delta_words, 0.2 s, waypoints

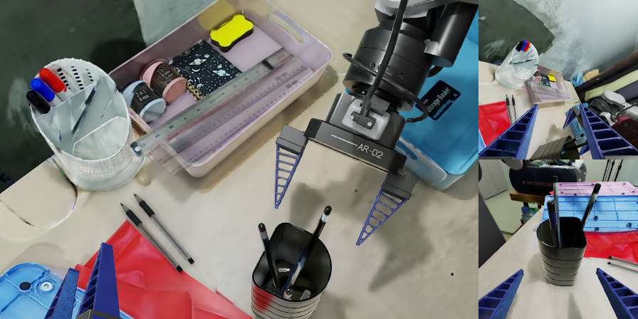R 95 607 237, -42 36 -84, -90 -1 44, 103. L -133 461 136, 2 18 98, 63 -76 13, 61. Camera 724, 0 89 46, 100 0 0

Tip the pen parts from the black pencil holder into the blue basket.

R left 8 down 11 near 16 tipnear 2 L right 0 tipaway 0 close 1
